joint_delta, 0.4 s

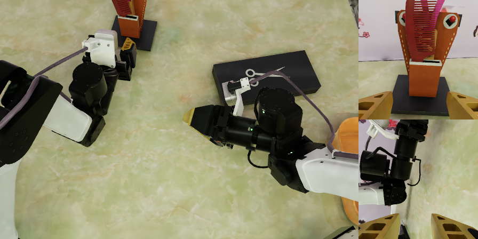R joints 27 87 24 40 -39 60, 274 -47 116, 36 89 -30, 14 -36 -92, 29. L joints -26 128 49 77 -14 -3, 496 124 91, 98 -18 -4, -17 -98 5, 51. Camera 2 3 707, 42 -4 -91, -2 -100 4

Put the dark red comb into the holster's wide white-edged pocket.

R500500500500500500501 L495475495520496501499
